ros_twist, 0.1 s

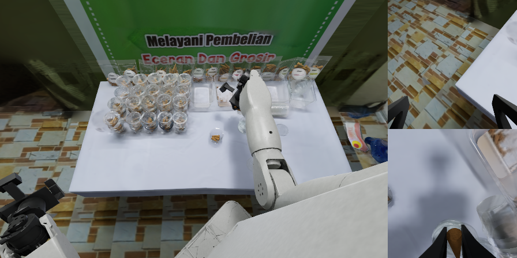R 460 -535 124, 13 2 -99, 21 -98 1, 15. L 603 281 308, 79 6 -61, -3 -99 -14, 89. Base. Head -43 60. Camera 183 3 912, 36 -33 -87, -68 -73 -1

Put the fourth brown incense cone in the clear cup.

right_twist: {linear: {x: -0.029, y: 0.064, z: 0.035}, angular: {x: -0.09, y: -0.08, z: 0.05}}
right_gripper: {position: 0.010}
left_twist: {linear: {x: 0.000, y: 0.000, z: 0.000}, angular: {x: 0.00, y: 0.00, z: 0.00}}
left_gripper: {position: 0.089}
cmd_vel: {linear: {x: 0.000, y: 0.000}, angular: {z: 0.00}}
head: {pan: 0.00, tilt: 0.00}
